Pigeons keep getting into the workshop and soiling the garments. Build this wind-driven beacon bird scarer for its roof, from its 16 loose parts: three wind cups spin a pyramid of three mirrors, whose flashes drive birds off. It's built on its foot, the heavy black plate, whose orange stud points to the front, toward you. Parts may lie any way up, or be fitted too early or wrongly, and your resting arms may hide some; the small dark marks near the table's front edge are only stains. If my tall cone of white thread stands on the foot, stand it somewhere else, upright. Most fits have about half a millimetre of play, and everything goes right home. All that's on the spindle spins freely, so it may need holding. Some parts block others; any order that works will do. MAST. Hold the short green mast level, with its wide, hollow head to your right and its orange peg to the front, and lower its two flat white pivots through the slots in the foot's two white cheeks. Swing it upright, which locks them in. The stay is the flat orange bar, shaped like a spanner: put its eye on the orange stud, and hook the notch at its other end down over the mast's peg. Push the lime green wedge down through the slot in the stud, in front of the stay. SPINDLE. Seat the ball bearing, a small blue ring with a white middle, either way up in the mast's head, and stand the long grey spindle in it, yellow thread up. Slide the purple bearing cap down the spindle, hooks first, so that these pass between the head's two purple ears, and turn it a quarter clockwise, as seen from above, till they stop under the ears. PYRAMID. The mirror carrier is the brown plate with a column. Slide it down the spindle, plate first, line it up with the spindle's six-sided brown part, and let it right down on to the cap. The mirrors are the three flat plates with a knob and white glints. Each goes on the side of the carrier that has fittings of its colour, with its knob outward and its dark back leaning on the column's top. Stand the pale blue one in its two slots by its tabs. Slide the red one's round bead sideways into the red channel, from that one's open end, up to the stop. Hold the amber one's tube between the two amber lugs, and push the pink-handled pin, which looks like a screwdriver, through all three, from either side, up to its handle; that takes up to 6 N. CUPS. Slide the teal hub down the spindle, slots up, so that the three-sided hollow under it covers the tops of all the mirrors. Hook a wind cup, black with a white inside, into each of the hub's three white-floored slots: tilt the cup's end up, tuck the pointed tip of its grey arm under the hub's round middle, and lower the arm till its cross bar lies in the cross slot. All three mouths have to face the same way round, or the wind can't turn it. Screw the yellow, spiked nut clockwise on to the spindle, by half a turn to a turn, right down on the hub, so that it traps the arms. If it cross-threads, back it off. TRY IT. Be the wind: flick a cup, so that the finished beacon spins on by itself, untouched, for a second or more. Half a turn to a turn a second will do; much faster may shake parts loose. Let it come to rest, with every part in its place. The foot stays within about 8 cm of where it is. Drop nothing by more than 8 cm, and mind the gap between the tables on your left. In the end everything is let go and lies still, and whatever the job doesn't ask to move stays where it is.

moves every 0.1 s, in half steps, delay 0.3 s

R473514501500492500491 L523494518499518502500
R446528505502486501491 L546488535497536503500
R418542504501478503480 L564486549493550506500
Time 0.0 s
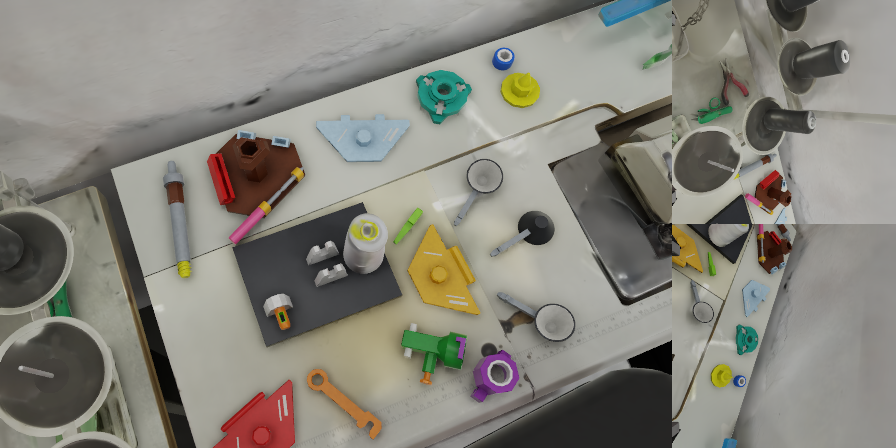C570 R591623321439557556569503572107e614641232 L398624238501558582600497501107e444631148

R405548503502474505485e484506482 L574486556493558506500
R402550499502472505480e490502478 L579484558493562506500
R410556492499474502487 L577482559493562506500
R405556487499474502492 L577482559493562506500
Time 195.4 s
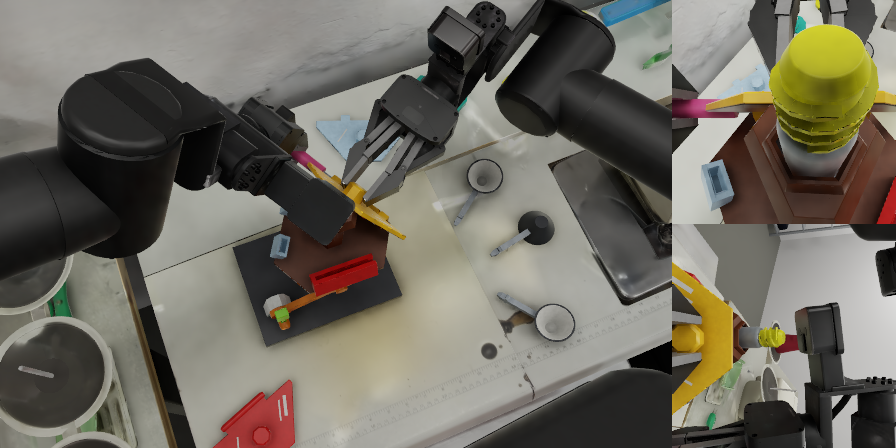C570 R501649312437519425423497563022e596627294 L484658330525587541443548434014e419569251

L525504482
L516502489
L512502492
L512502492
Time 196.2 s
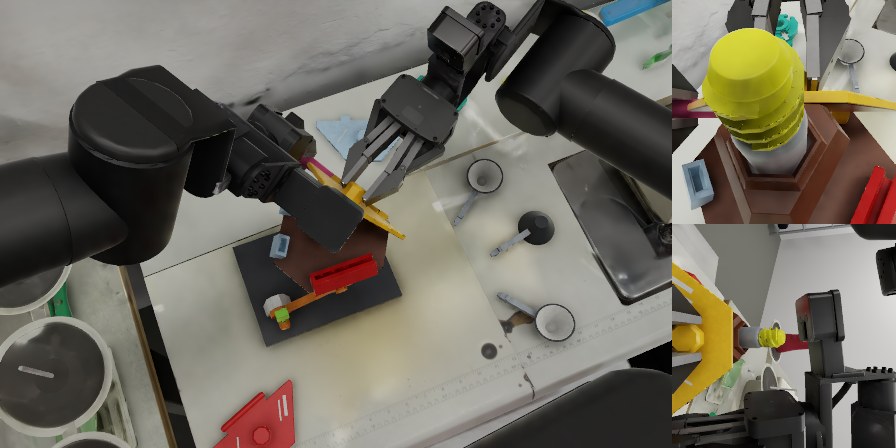C570 R501649312437520425423497563022e596627294 L486658328526587541442548434014e419569251

L510502491
L510502491
L511502494
L512502492
L513502490
L513502490
L516502489
L516502487
L516502487
L516502487
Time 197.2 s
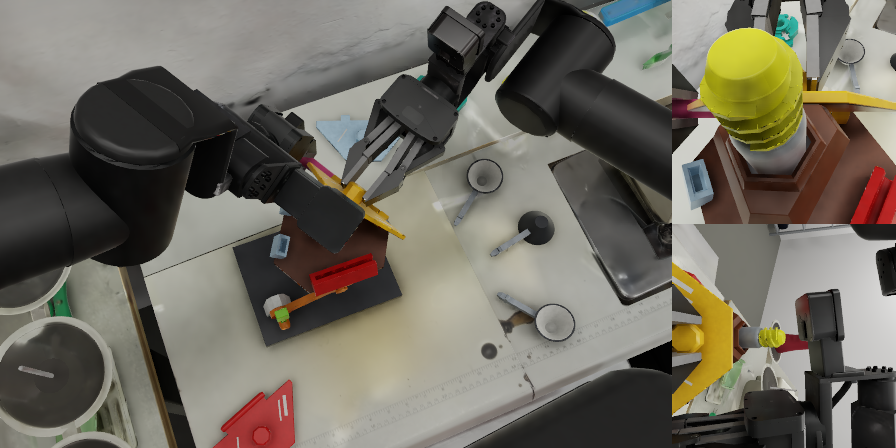C570 R501649312437520425423497563022e596627294 L486658328526587541443548434014e419569251

L516502487
L516502487
L516502487
L516502487
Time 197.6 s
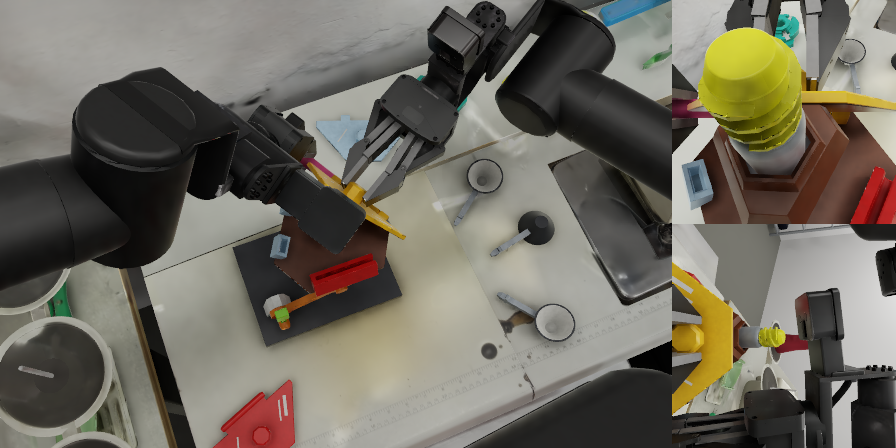C570 R501649312437519425423497563022e596627294 L486658328526587541443548434014e419569251

L516502487
L516502487
L516502487
L515502491
L511502494
L508502497
L505502498
L503502497
L503500499
L503500497500500500515
L503502497500500500515
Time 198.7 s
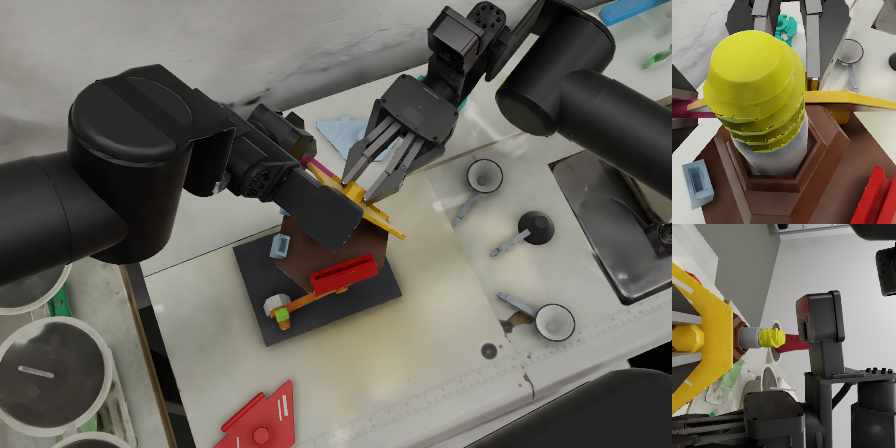C570 R501649312437519425423497563022e596627294 L486658328527587540442548434014e419569251

L505500498500502500513
hold
hold
hold
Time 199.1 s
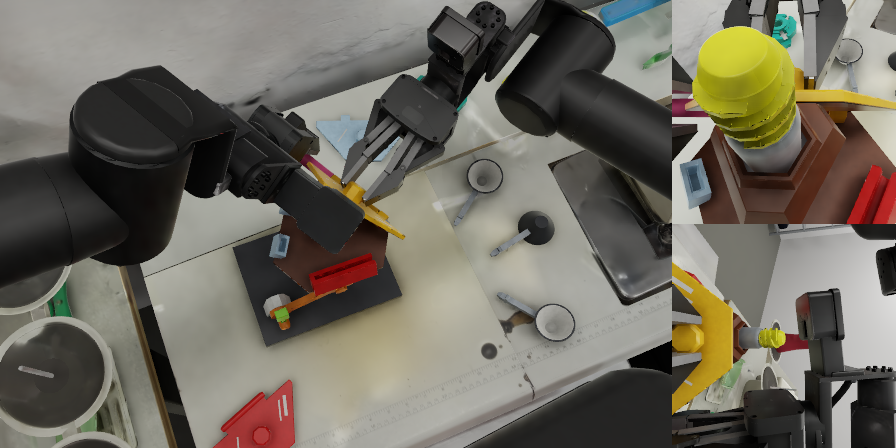C570 R501649312437520425423497564022e596627294 L487658328527588540442548434027e419569251

hold
L495482491
L489466484
L483446479
L481436474499502502500
L478420466499526508505
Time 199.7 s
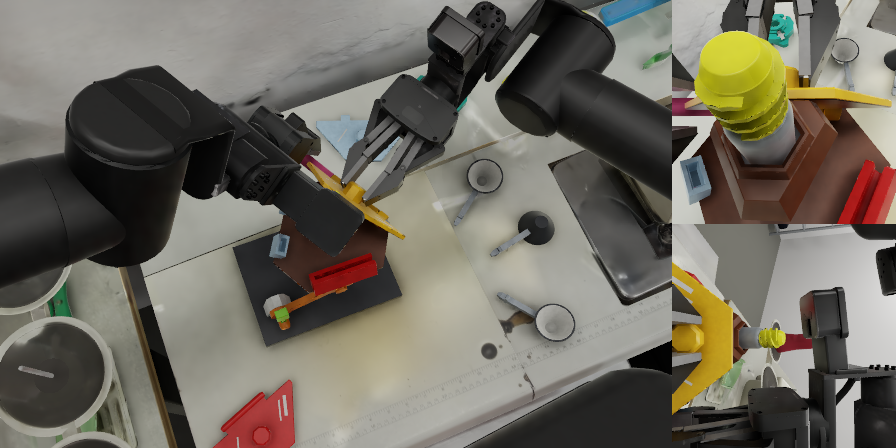C570 R501649312437520425423497564022e596627294 L485654326527588540442548434028e417566248

L475408461498548514505
L465402465498554519509
L463402464498556521507
L469420461498558521510
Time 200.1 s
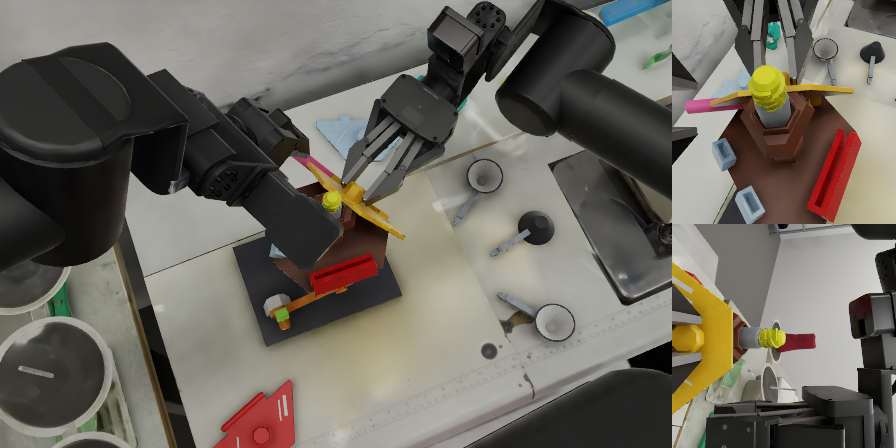C570 R501649312437520425423497564022e596627294 L481638317529591530424541450032e414557242

L474442458498558521507
L482480451498560521505
L488502447498560521500
L497538437494560519500
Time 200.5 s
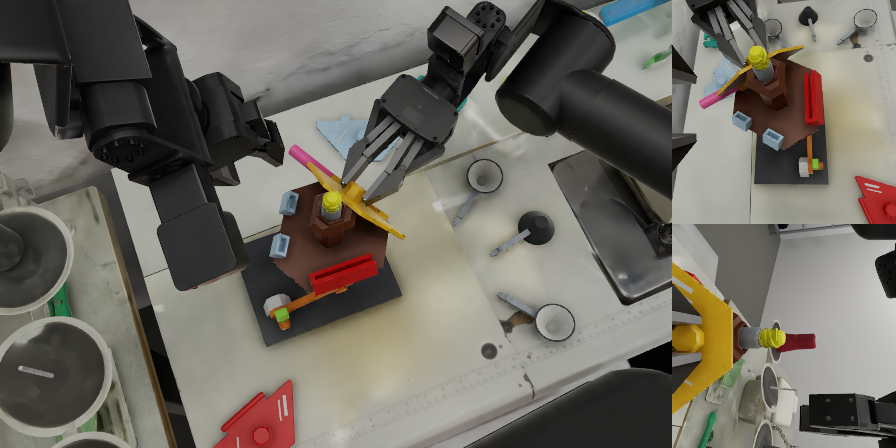C570 R501649312437520425423497564022e596627294 L476625308526595517406528482041e415551239

L503562434494560519500e506532527
L506578426494560519500e504544530
L509582423492562518500
L510584422492562518500
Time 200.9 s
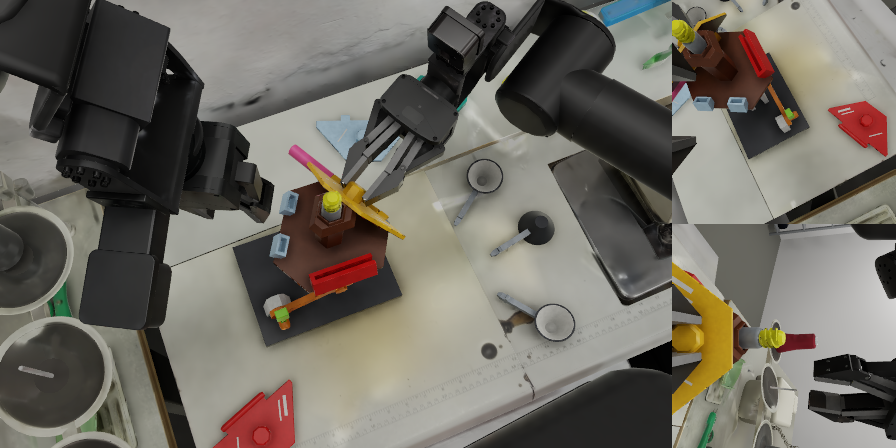C570 R501649312437520425423497564022e596627294 L473632296514599506404513524043e418552243

L509584423492562518500
L508584421492562518500
L508584421492562518500
L509584419491562520500
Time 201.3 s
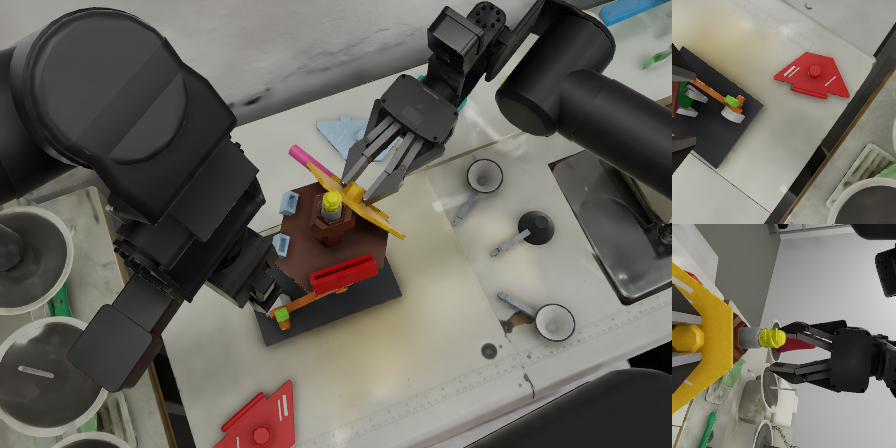C570 R501649312437520425423497564022e596627294 L474649282500600499423501564043e421561250

L509586419491562520500
L505586417491562520500
L503586418491562520500e573546547
L501574426490552518500e574540541
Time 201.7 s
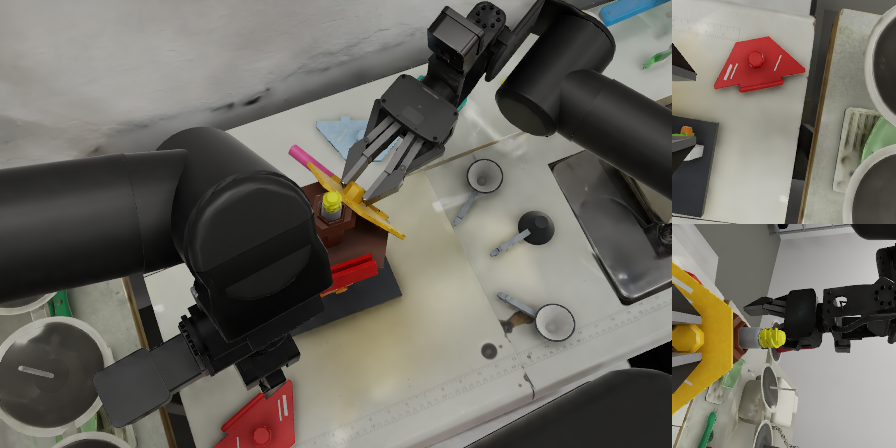C570 R501649312437520425423497564022e596627294 L475668266482598499464494593043e430573260

L498560438493544517500
L499542458495530511500
L498528469495520507500
L497514486498510504500
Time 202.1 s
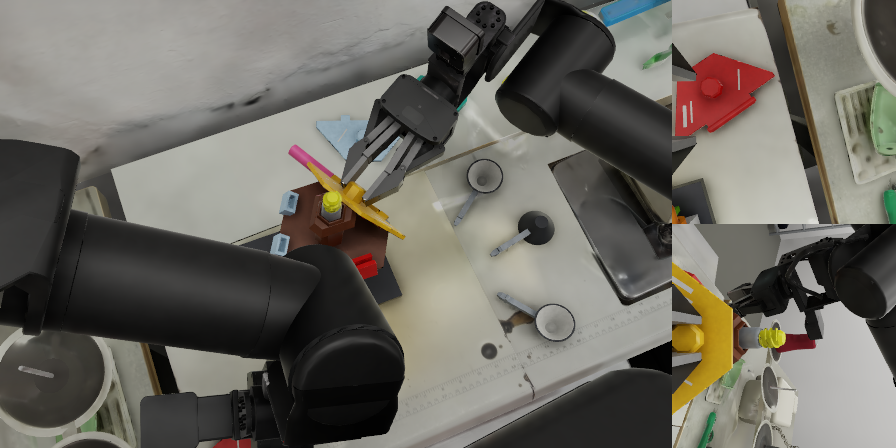C570 R501649312437520425423497564022e596627294 L475681254471596504497495600043e440580266

L498506490
L497500497
hold
hold
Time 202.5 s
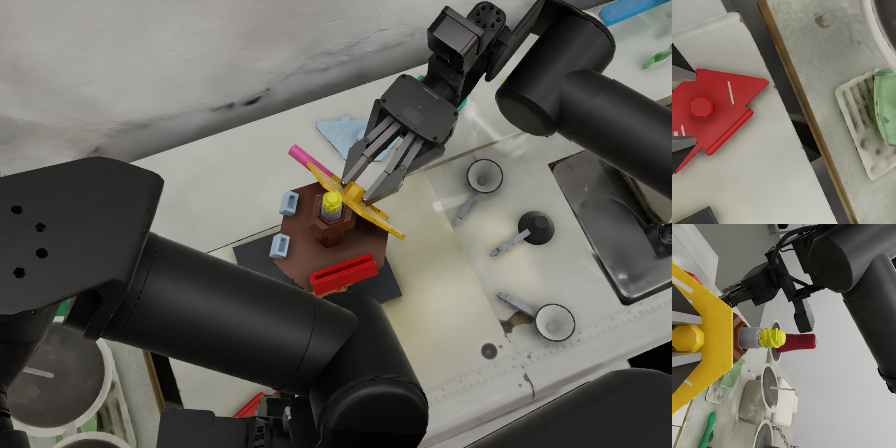C570 R501649312437520425423497564022e597627294 L475684251469595505506496600043e445585268

R504500495499520502490 L494520498
R510500491497538501490 L492540499
R519502482497552501490 L488548497
R519502476497558501490 L488548497
R518502473498558499490 L491536496496498500500
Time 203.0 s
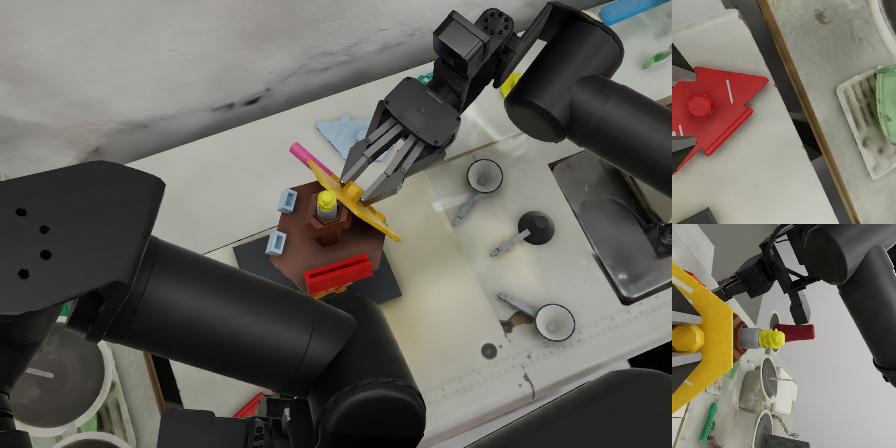C570 R502649312427518434433497574022e604625290 L475688251469595506506496600043e445588267

R515502471496556498490 L493524495
R513502471496556500490 L496514500
R511502470497554501490 L498510499
R506502470497552501490 L498504499500500500460
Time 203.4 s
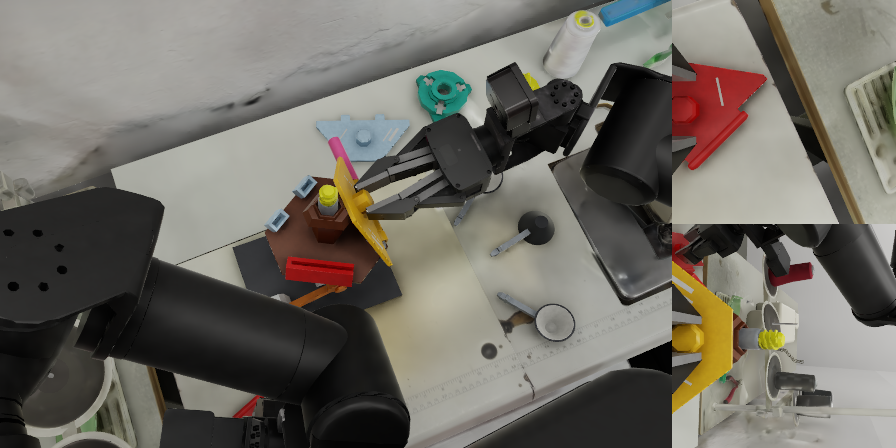C570 R504649308404517477476498597022e626618277 L473696251469595504506498600043e444594266

R504502471496552500490 L498502499500500500460
R500502474496546500490 L498500499500500500469
R500502476496538500490 L498500499500500500479
R497500481497526501490 L498500499500500500479
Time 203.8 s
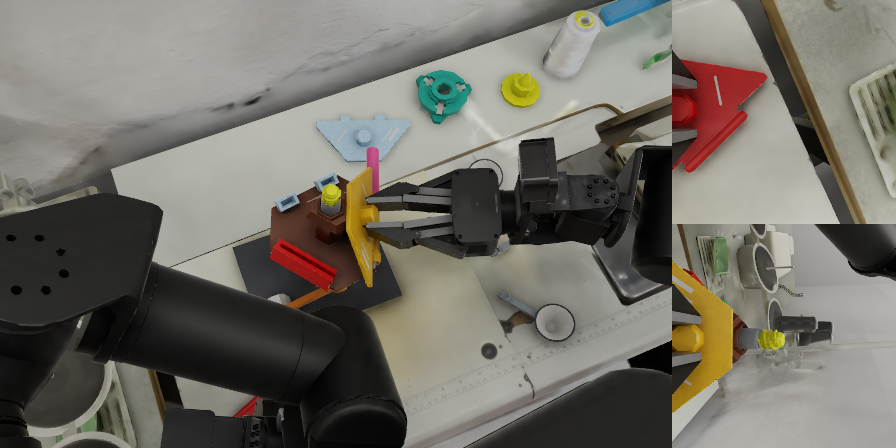C570 R505649304402516512512499599022e634612270 L473697251469595504506498600022e444595266

R497500486498516499490 L500500500500500500479
R499500493498508499490
R498500495e501508487
Re500508489
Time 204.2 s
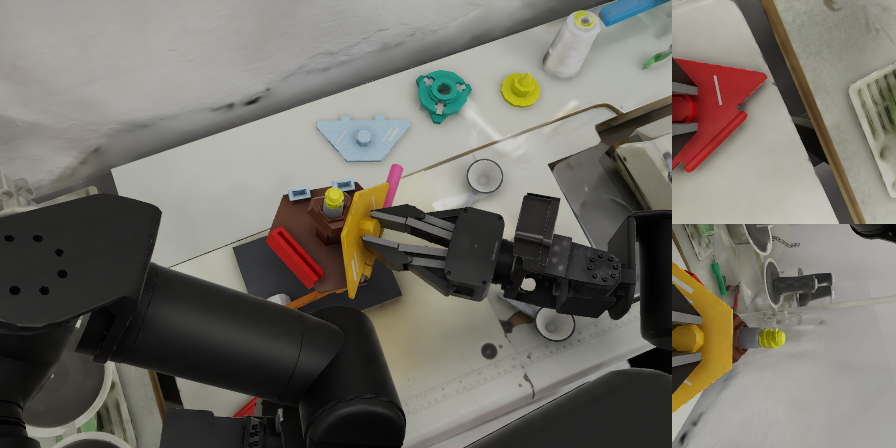C570 R505649301407516533533500594022e636613266 L473697251469595504506498600022e443595266

hold
hold
hold
L500482500
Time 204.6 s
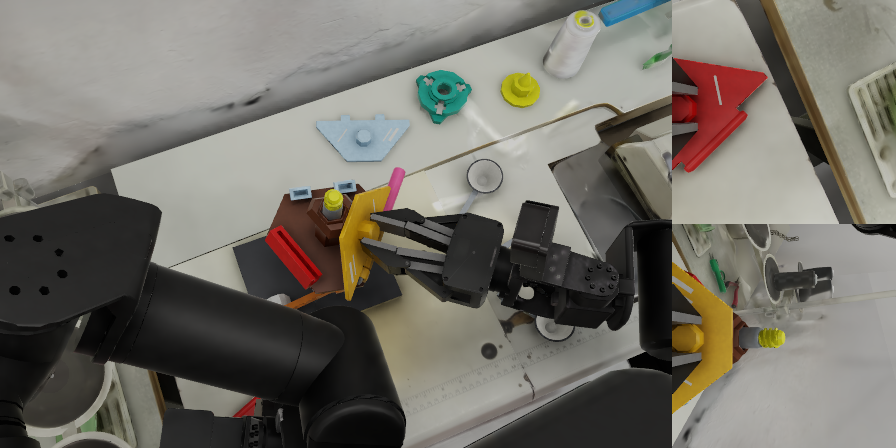C570 R505649301407516533534501594022e636614264 L473697251469595504506498600022e443594266

L500462500
L503444508502498496490
L504434511502494494490
L512428523502480479490
L520426535502466464490
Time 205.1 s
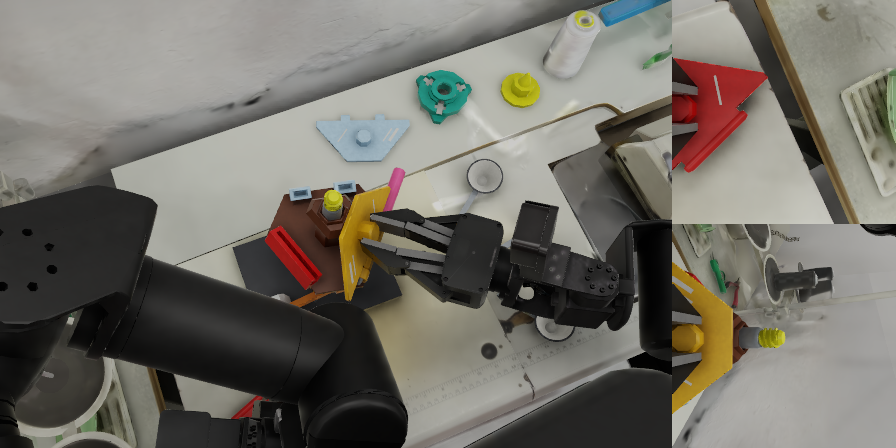C570 R505649301407517533534500594022e636614264 L473688250470595502504499600022e438589264

L523422543501458457490e389436430
L527422544502454455490e401438422
L522420549504454456490
L522422544504454456490
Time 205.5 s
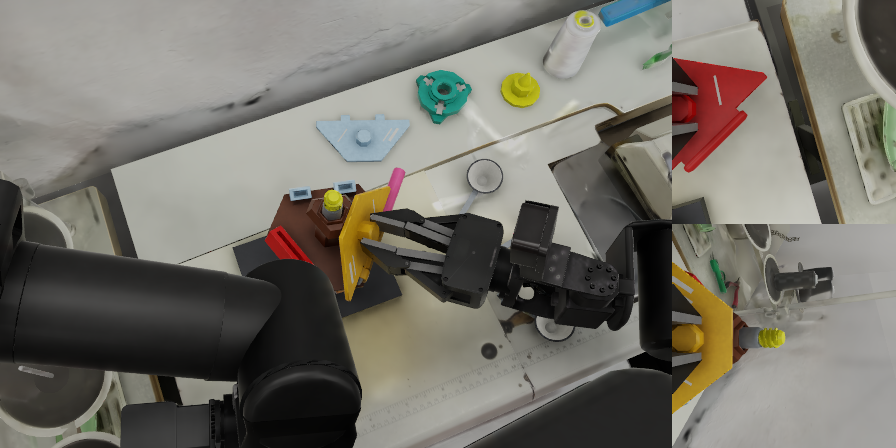C570 R505649301407517533534501594022e636614264 L477674255495600496479503598022e423579254

L522420544504454456490
L523420543502454455490
L523422543502454455490
L520422544502454455490
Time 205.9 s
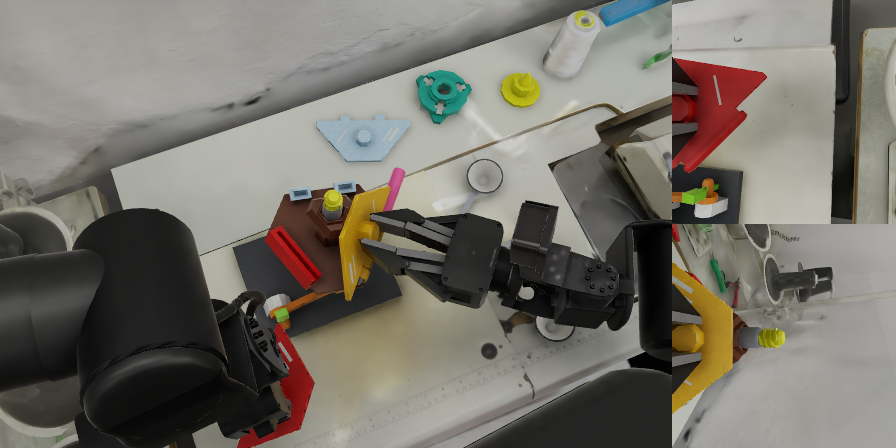C570 R505649301407517533534501594022e636614264 L481660262524597499453512587022e408574239

L525436543500454454490
L530452541499454456490
L539488536499454456490
L548512536499454456490
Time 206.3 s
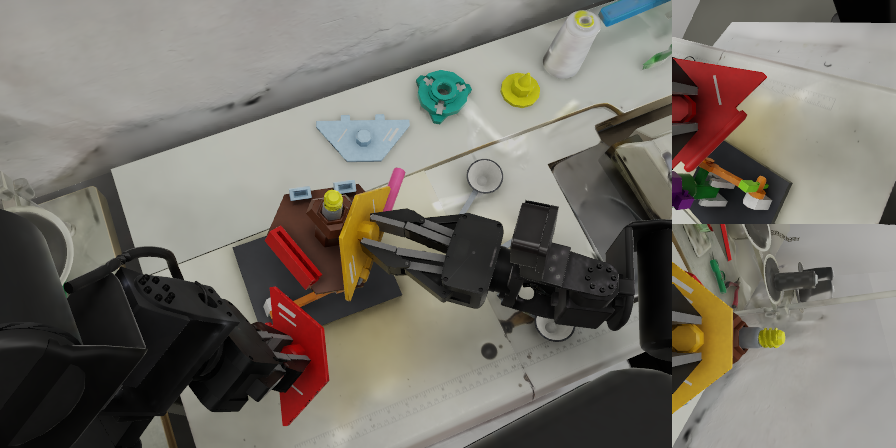C570 R505649301407517533534501594022e636614264 L487645271553584513434532568022e399576222

L546532520495462461490e495550472
L542536514496470468490
L530528506496480479490
L522520501496486485490
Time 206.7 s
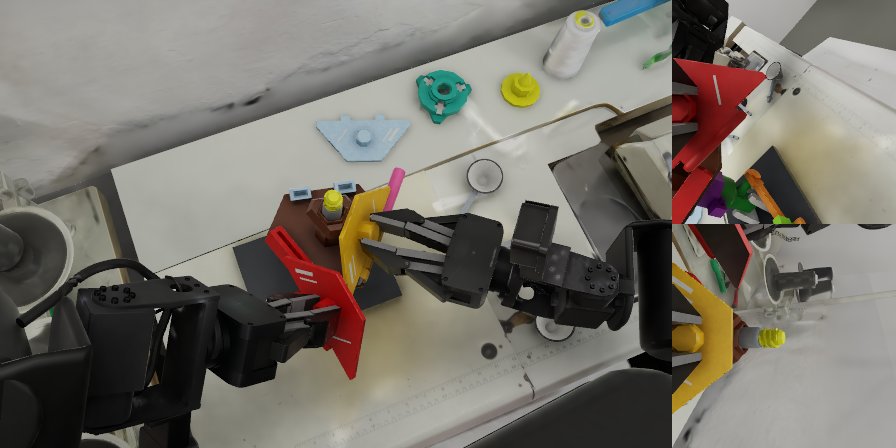C570 R505649301407517533534501594022e636614264 L496644280569564533429553545022e396585213

L510508502499494493490
L503506497
hold
hold
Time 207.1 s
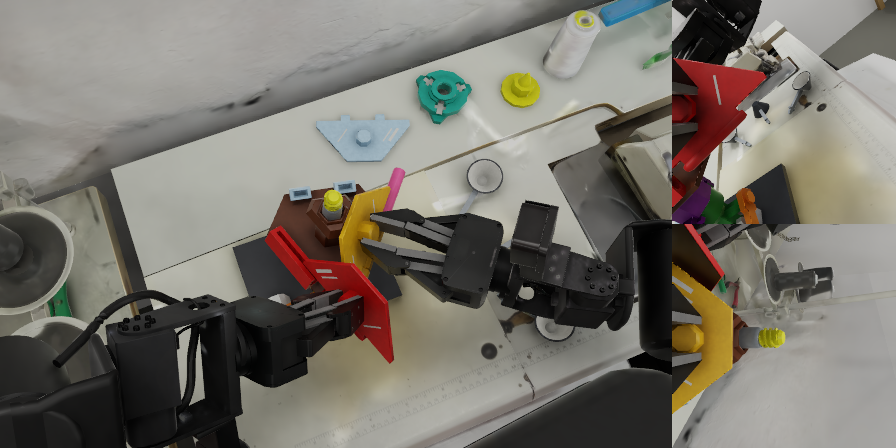C570 R505649301407517533534501594022e636614264 L500649281572557540431562537022e397590212

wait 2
L496498505
L491498511499502502490
L487496516
L486496518
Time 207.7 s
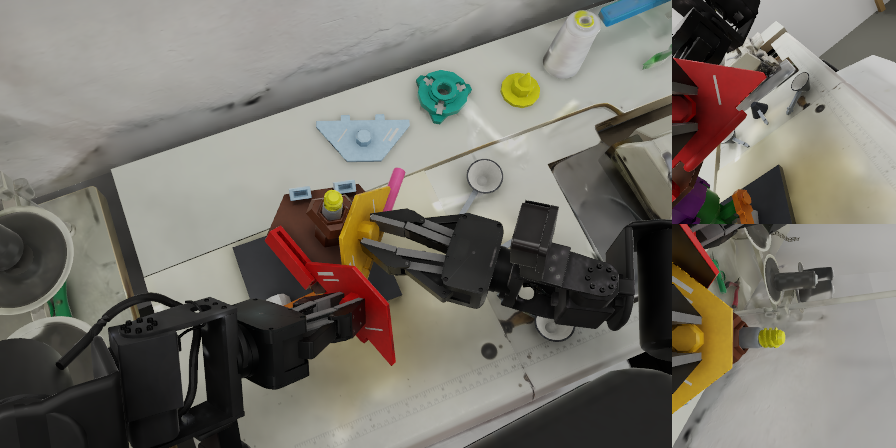C570 R505649301407517533534501594022e636614264 L500649281572557539431562537022e397590212

L486496518501500503490
L486496518
L488496519
L488496517
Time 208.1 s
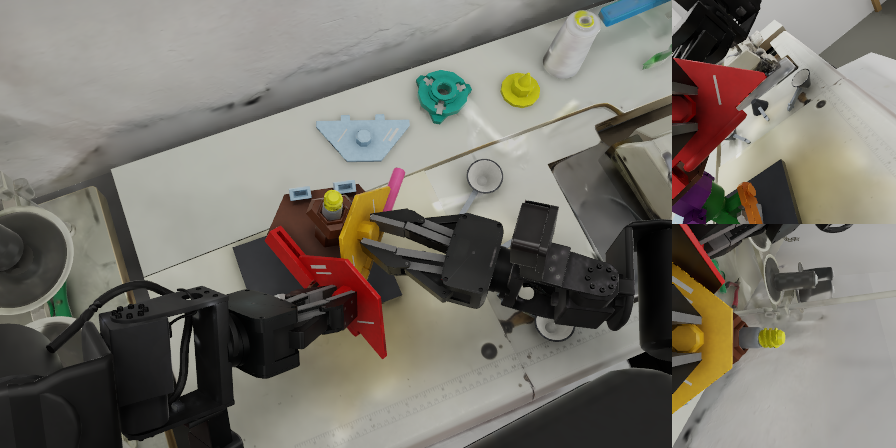C570 R504649301407517533534501594022e636614264 L497649284572558538430561537022e397589213

L486498518
L483498519
L487498516
L486498518
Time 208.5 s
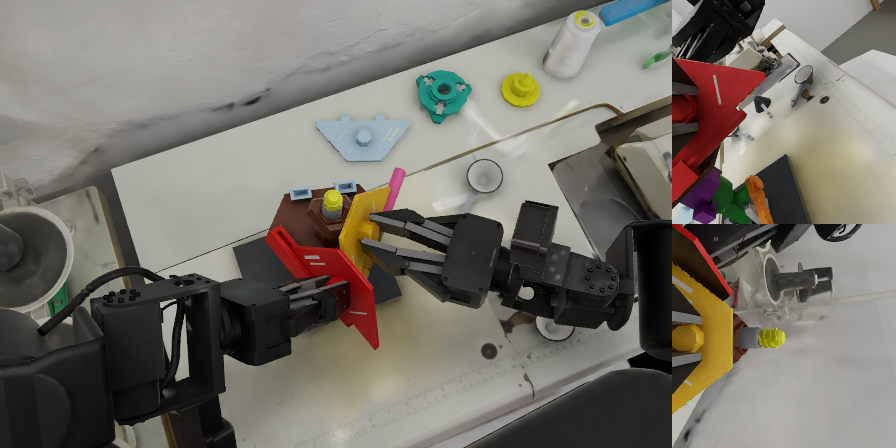C570 R504649301407517533534501594022e636614264 L496648286572558538431562538022e397588214

L486498518
L486498518
L486498518
L487498516
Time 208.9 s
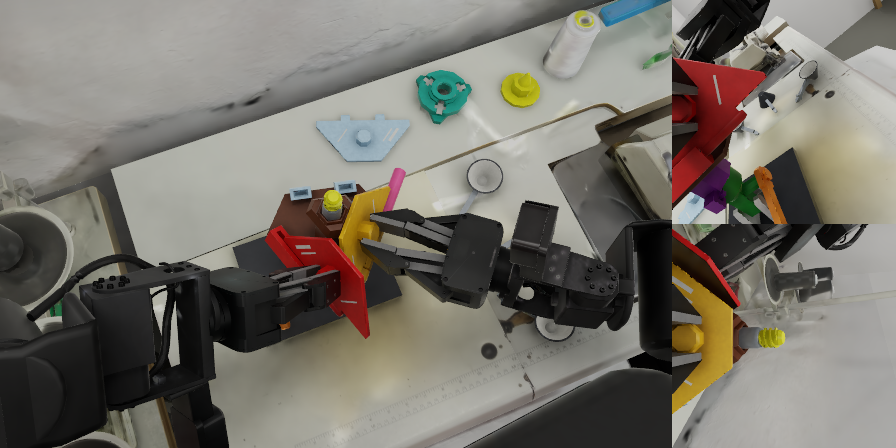C570 R504649301407517533534501594022e636614264 L493648289572558538431561538022e397588214

L487498516
L491500511
L488500512
L491498511
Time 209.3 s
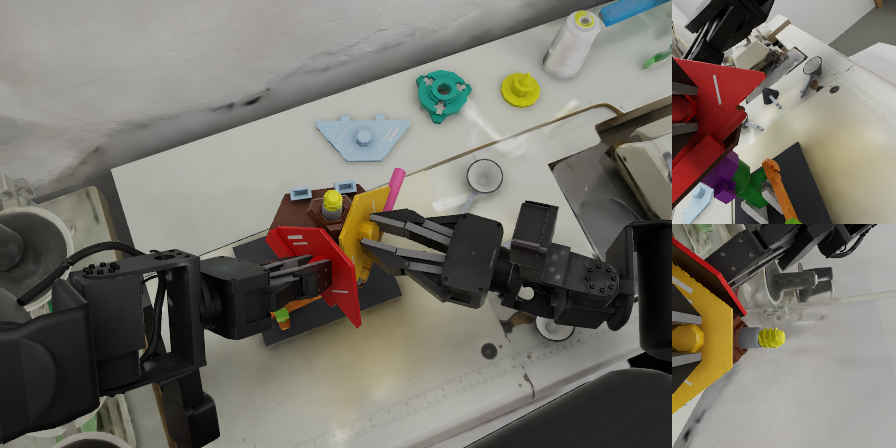C570 R504649301407517533534501594022e636614264 L492648291572558538431562538022e397587215

L488498512
L489498510
L491500511
L487498514
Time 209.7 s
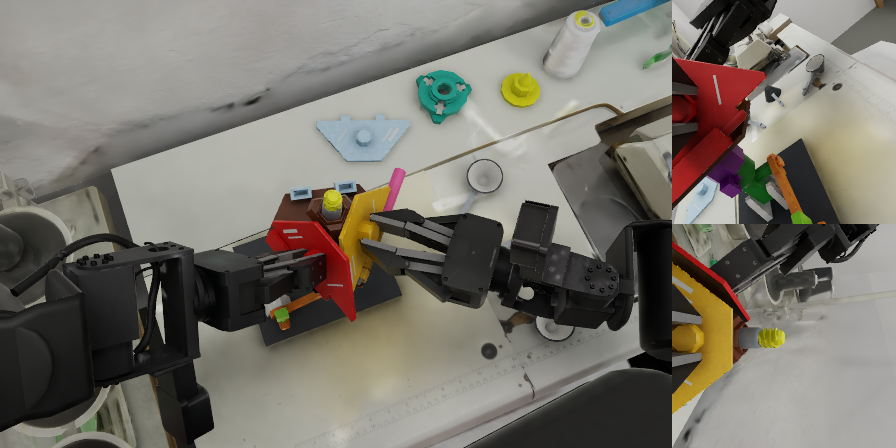C570 R504649301407517533534501594022e636614264 L490648293572558538431561538022e397587215

L489498510
L492500508
L492500509
L492498509
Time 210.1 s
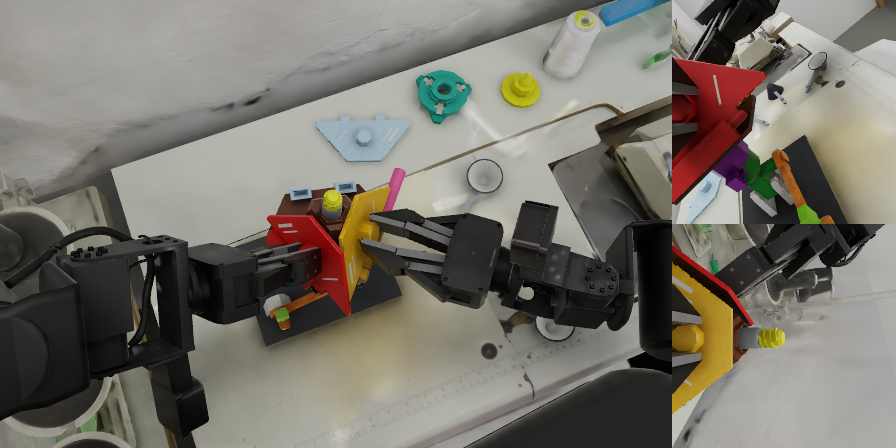C570 R504649301407516533534501594022e636614264 L489648294572558538431562538022e397587216

L492498508
L492500508
L492500508
L492498509
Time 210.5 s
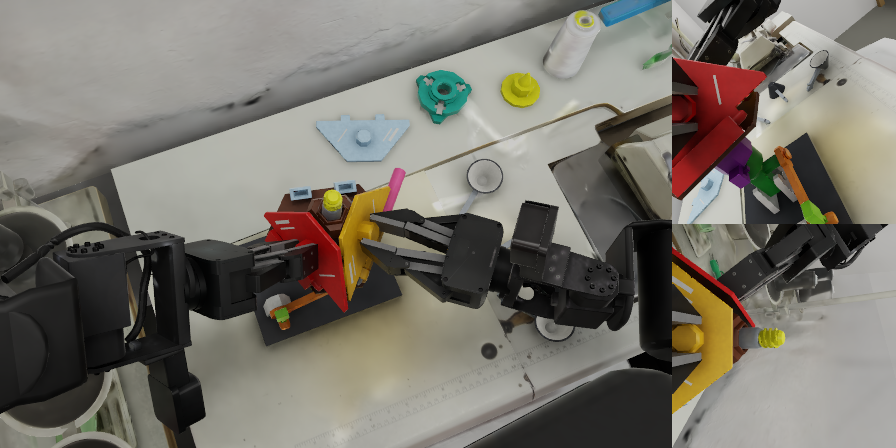C570 R504649301407516533534501594022e636614264 L488648295572558538431562538022e397587216

L492498508
L492498508
L492498508
L492498509
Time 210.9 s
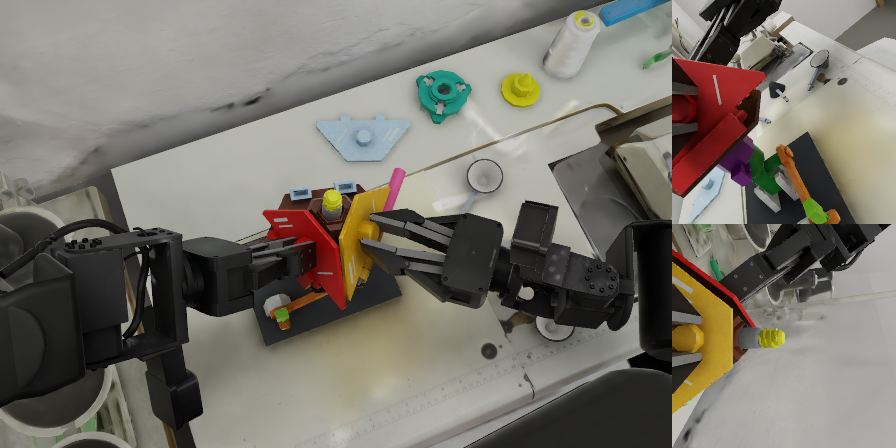C570 R504649301407516533534501594022e636614264 L488648296572558538431561538022e397587217

L492498509
L492498508
L495500507
L496500505
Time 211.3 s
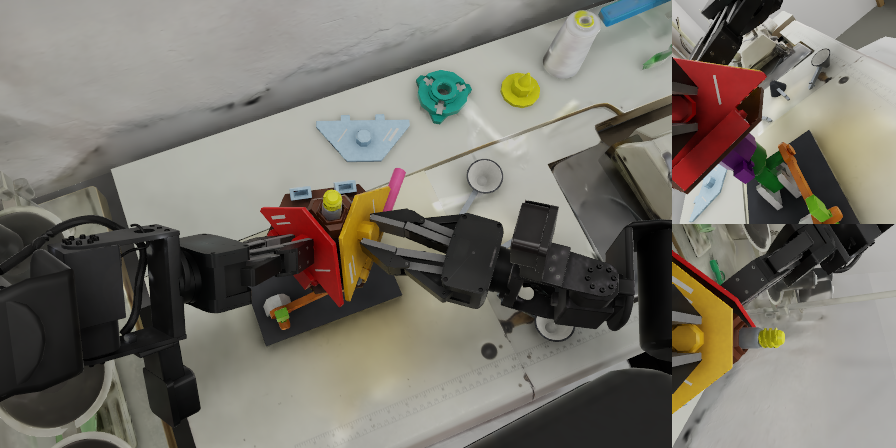C570 R504649301407516533534501594022e636614264 L487648297572558538431561537022e397586217

L496498505
L497498503
L497500503
hold
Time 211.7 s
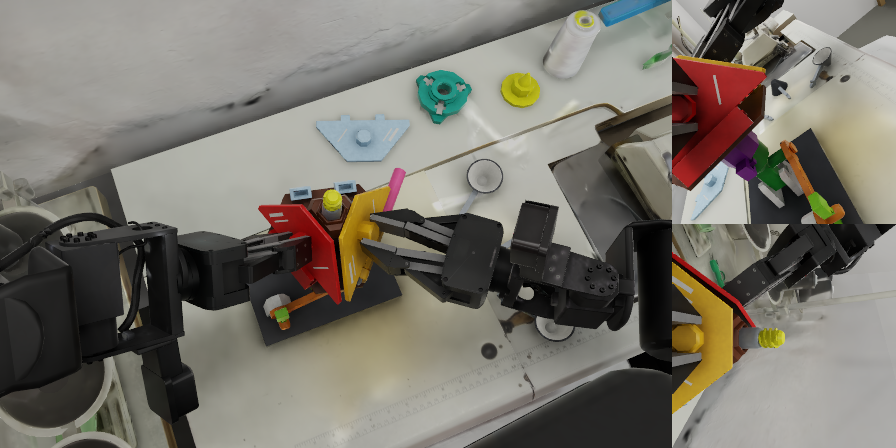C570 R504649301407517533534501594022e636614264 L487648297572558538430561537022e397586217

hold
R500500500500500500514
R500500500500500500514
R500498500500500500512
R500496500
R500496500
R498496499
R498496499
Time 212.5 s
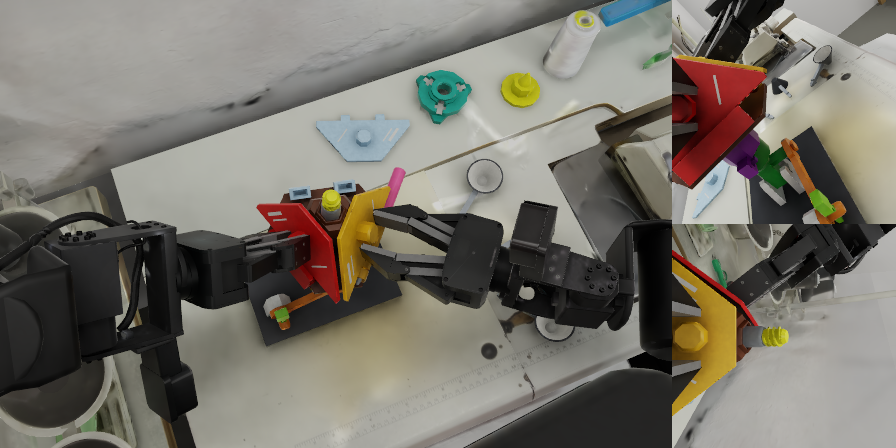C570 R505649301407517533534501594034e636612265 L486648297572558538430561537022e397586217

R518492493
R538490488
R553492484
R557492483500498496500
R529480523503484477500
R498466565509472460500
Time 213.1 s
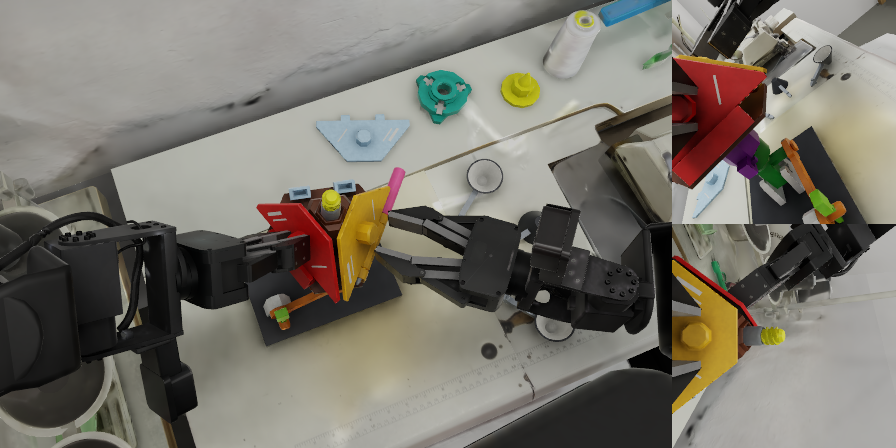C570 R511647299407516533534501594034e638603268 L486648297572558539430561537022e397586217

R480442592517466455506
R476446590517468460506
R484452567514482478500
R484468567512484477500
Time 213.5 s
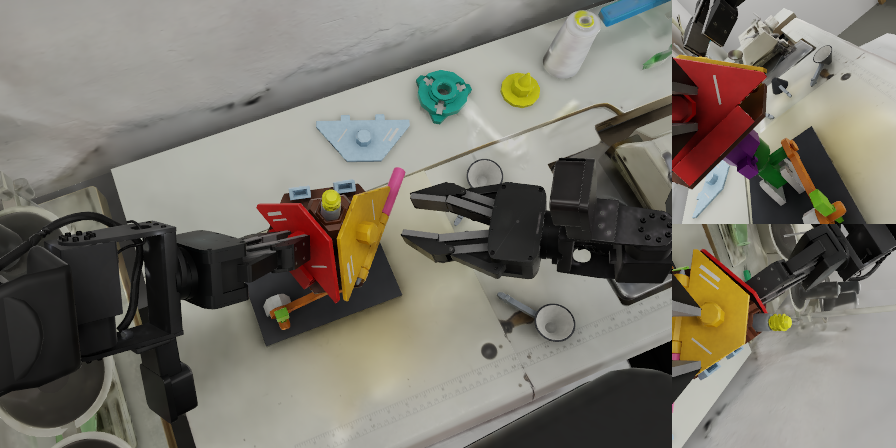C570 R514643309411543515512491599037e638590276 L486648297571558539430561537022e397586217

R489488545509486480500
R478478567512482477500
R484516572511472459500
R475524583514470458500
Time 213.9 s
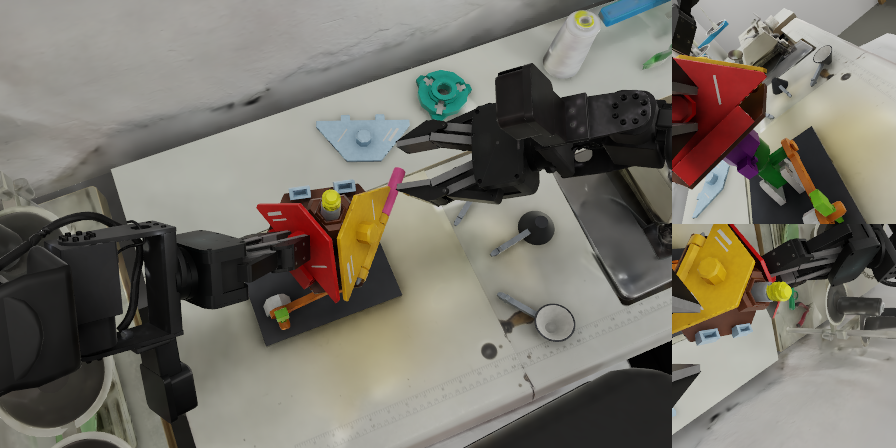C570 R512640319417555509500484599040e633598281 L486648297572558539430561537022e397586217

R478552571513468455500
R483576565512468453500
R485590559510466452500
R485592559512468451500
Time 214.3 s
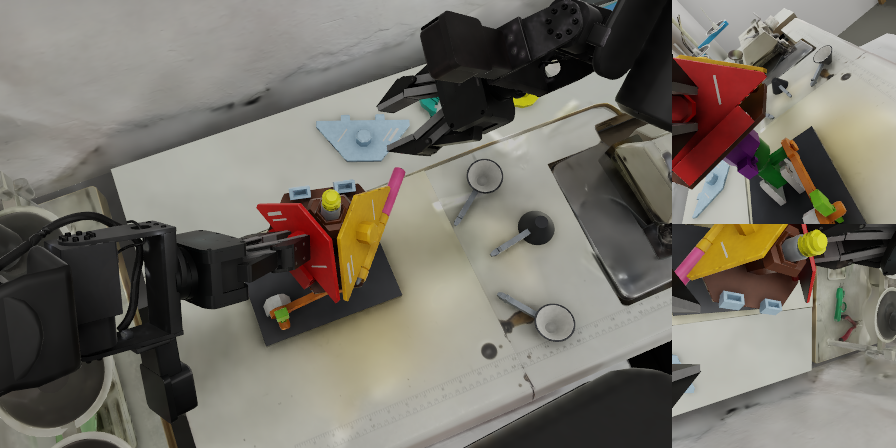C570 R510650334442582497468481593040e614607296 L486648297572558539430561537022e397586217

R489594561512468451500
R488594558511468450500
R492580553509474458500
R494566545508478466500
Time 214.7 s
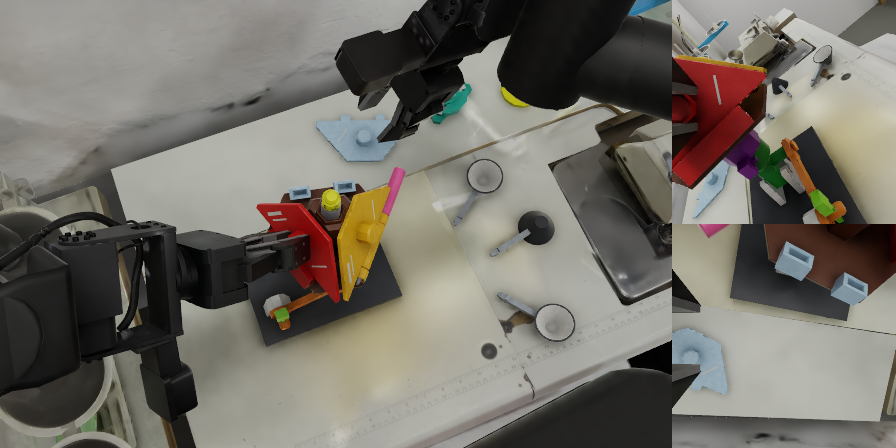C570 R507667344471596493444489582040e597608306 L486648297572558539430561537022e397586217

R498544534507486475500
R498530521503490482500
R499512513501494492500
R501502507
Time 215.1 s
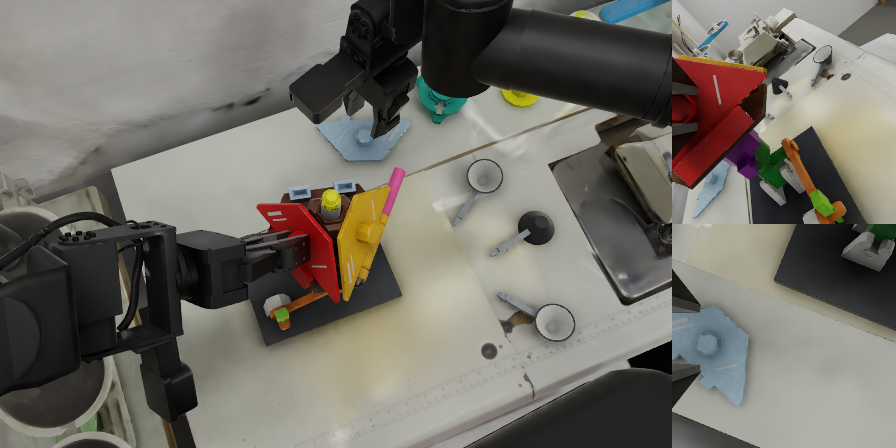C570 R506682353498600497429501571040e579607310 L486648297572558539430561537022e397586217

R503498503
hold
hold
hold
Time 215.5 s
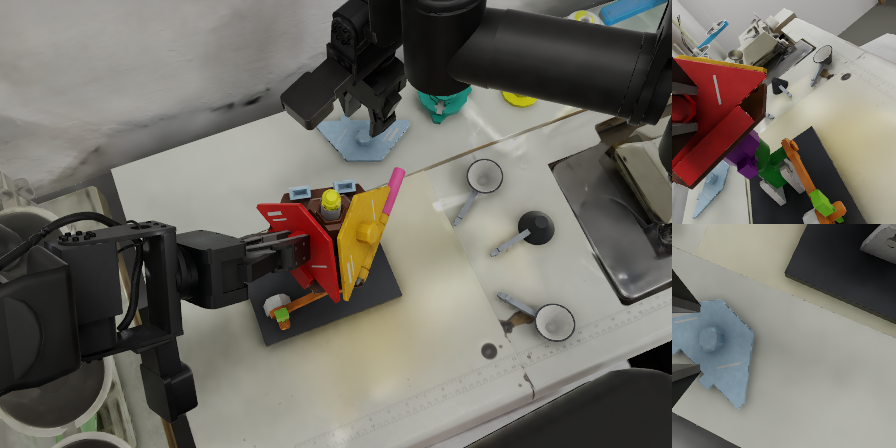C570 R506683354501600497428503569040e575607311 L486648297572558539430561537022e398586218

hold
R500518500 L498500506496520505490
R498538499504500502500 L495500511492538508490
R500554496 L492498525495548507490
R501556492 L491498526498556504490
R501542494500500500500 L490500528498556504490
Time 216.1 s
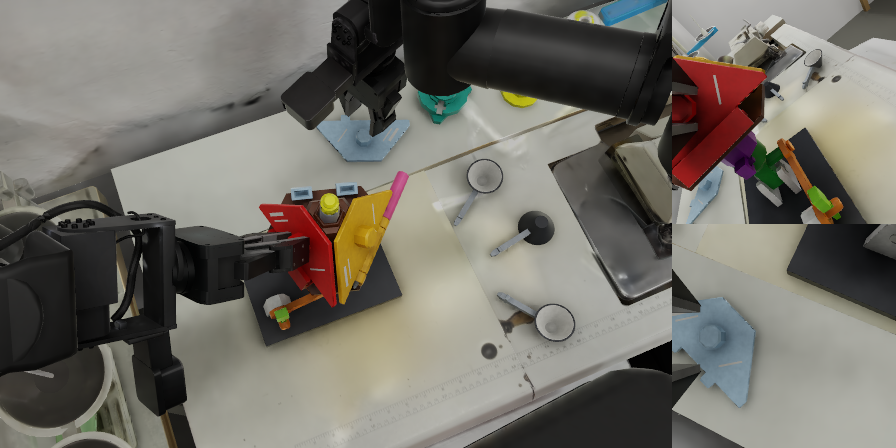C570 R506687355500600499428501569040e575609310 L486648298576561523437561549022e401583226

R500528496 L493502527497552503490
R500516496 L497502523497544503490
R499512497 L498502519497538503490
R501508498502500501460 L500502515499528502490
